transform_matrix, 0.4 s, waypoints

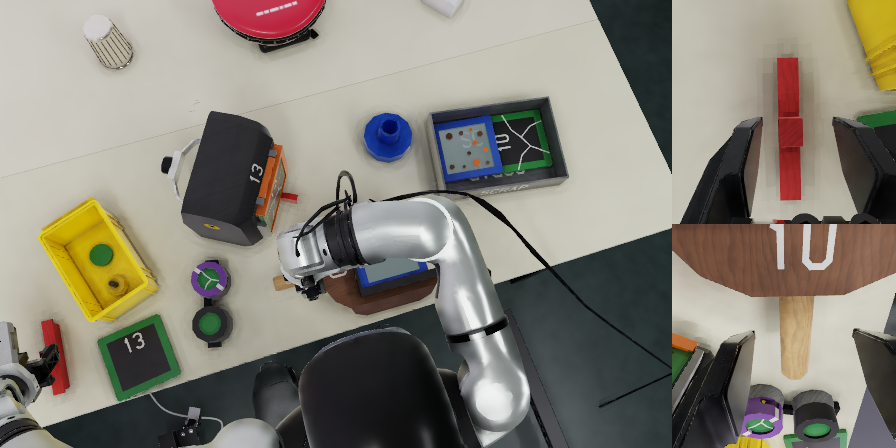R 223 23 84, -1 -1 -100, -100 1 1, 55. L 221 434 74, 50 -2 -87, -2 -100 1, 42. Camera 81 20 955, 23 -7 -97, -28 -96 0
right matrix: -0.007 -1.000 -0.009 0.223 -1.000 0.007 -0.010 0.023 0.010 0.009 -1.000 0.084; gripper: 0.055
left matrix: 0.865 -0.022 0.501 0.221 -0.014 -1.000 -0.021 0.434 0.501 0.011 -0.865 0.074; gripper: 0.042

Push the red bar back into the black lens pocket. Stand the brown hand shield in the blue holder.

right matrix: -0.013 -1.000 0.002 0.225 -1.000 0.013 0.015 0.022 -0.015 -0.002 -1.000 0.034; gripper: 0.056
left matrix: 0.868 -0.008 0.496 0.217 -0.005 -1.000 -0.006 0.438 0.496 0.003 -0.868 0.040; gripper: 0.040
